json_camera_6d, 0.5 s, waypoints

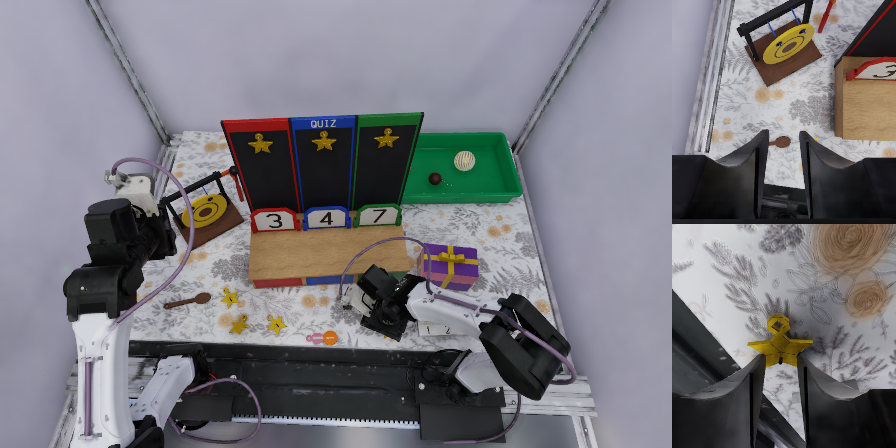R 140 264 989, -14 46 88, 37 -80 47, 29. L -348 20 794, -9 -41 91, 99 -8 6, 28. Camera 999, 1 -51 -86
{"right": {"position": [0.140, 0.264, 0.989], "rotation": [-0.918, -0.392, 0.061, 0.372, -0.799, 0.473], "gripper": 0.029}, "left": {"position": [-0.348, 0.020, 0.794], "rotation": [-0.050, -0.910, -0.412, 0.995, -0.083, 0.062], "gripper": 0.028}}

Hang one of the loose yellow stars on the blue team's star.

{"right": {"position": [0.090, 0.138, 0.899], "rotation": [-0.701, -0.693, -0.171, 0.650, -0.718, 0.248], "gripper": 0.018}, "left": {"position": [-0.348, 0.019, 0.795], "rotation": [-0.050, -0.909, -0.413, 0.995, -0.083, 0.062], "gripper": 0.028}}
